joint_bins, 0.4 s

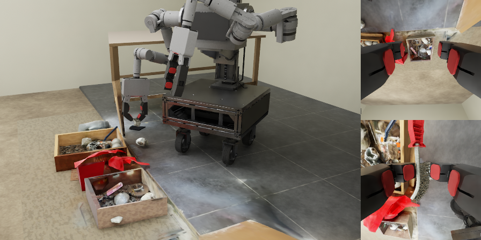R joints 74 -98 92 123 -10 -100 -64, 234 -503 180, 11 -4 -99, -83 55 -11, 13. L joints -165 -115 143 -57 -44 104 151, 596 30 545, 20 -14 -97, 63 78 2, 106. Torso joints 130. Base. Camera 1879 838 949, -81 -48 -34, -51 86 0

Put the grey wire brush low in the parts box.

135 130 131 112 125 140 127 9 128 128 128 128 128 128 128 255 128 128 128 128
